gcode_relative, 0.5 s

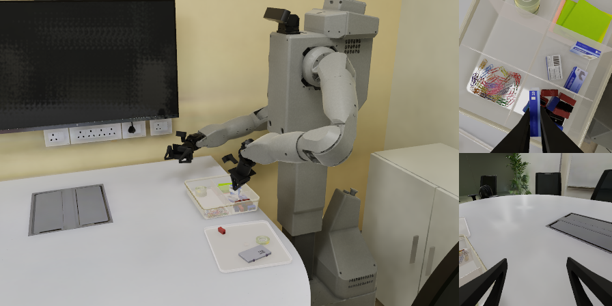R 536 -222 146, 71 70 -9, 70 -71 -1, 74. L 344 67 100, 17 -38 -91, -91 -42 1, 12. Camera 973 1693 888, -33 -88 -34, -94 35 0

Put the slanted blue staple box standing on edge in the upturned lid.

T1 G91 G1 X0.0 Y0.0 Z0.0 A0.0 B0.0 C0.0 S74.0
T2 G91 G1 X26.3 Y69.7 Z-0.8 A0.2 B0.3 C-1.6 S0.0
